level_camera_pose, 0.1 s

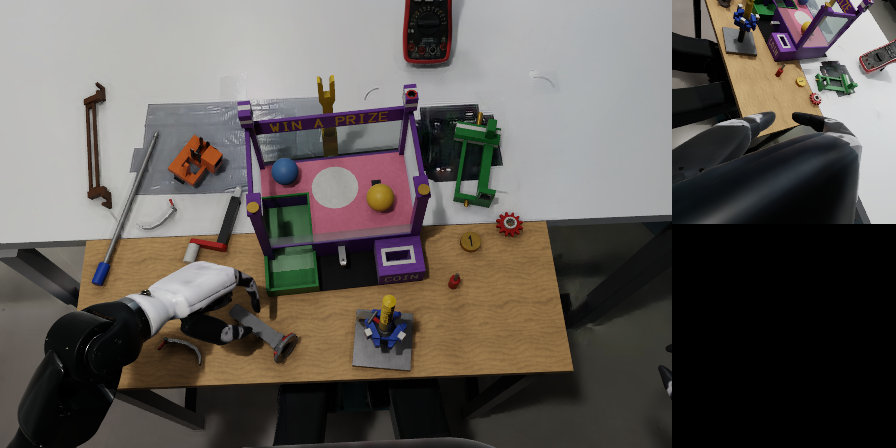R 325 660 131, -63 58 52, 32 -42 85, 16, tips -6 91 167, -6 134 176, -16 97 119, -34 98 119, -51 98 109. L -130 794 211, 53 81 -23, 32 6 95, 21, tips -13 96 169, -15 144 176, 1 103 122, 22 107 121, 38 110 118. Camera 872, -3 92 40, 100 3 0
R581665283437558552532458585016t500500500i500500500m500500500r500500500l500500500 L467699303553581477532506595021t500500500i500500500m500500500r500500500l500500500

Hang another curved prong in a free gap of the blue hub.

R581665283437558552532458585021t500501500 L452702301547587482521508597019t500501500i500499500
